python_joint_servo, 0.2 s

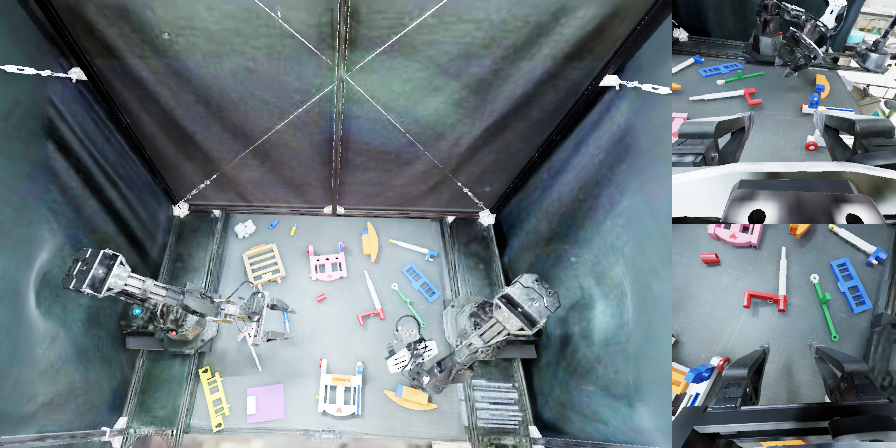R joints 41 1 42 -40 69 132, -54 -210 74, 62 21 -76, 36 -93 4, 57. L joints -7 -22 69 -6 -31 -3, -33 116 175, -8 -96 -27, -99 5 12, 62. Camera -262 9 1215, 47 -1 -88, 2 -100 2
right.servo_j([0.707, 0.015, 0.739, -0.700, 1.207, 2.299])
right.gripper.move(0.057)
left.servo_j([-0.124, -0.387, 1.202, -0.098, -0.547, -0.051])
left.gripper.move(0.062)

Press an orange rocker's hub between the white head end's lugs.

right.servo_j([0.652, -0.063, 0.658, -0.473, 1.107, 1.825])
